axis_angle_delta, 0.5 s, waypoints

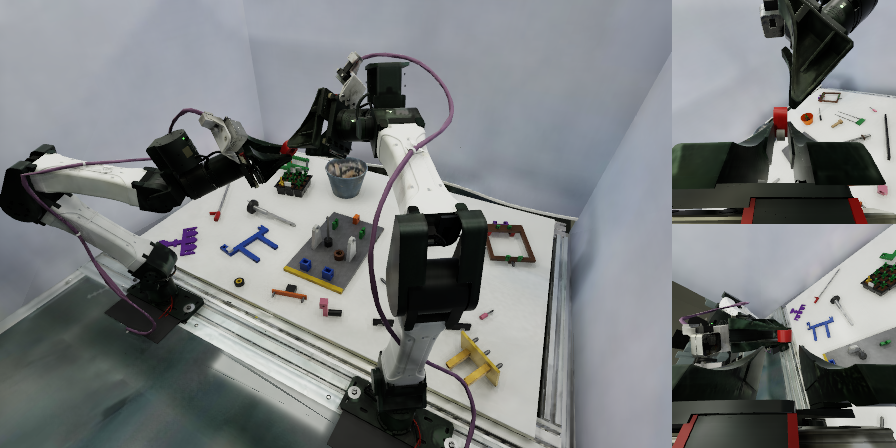R 238 17 380, 5 98 -21, 78 -18 -61, 55. L 228 63 354, 77 -58 27, -46 -79 -39, 20. Camera -290 -340 692, 68 37 -63, 47 -88 -1

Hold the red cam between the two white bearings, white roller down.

right position: 0.6 2.5 -0.9; rotation: 0.57 0.54 0.62 0.5; gripper: 5.5
left position: 0.0 0.0 0.0; gripper: 0.0
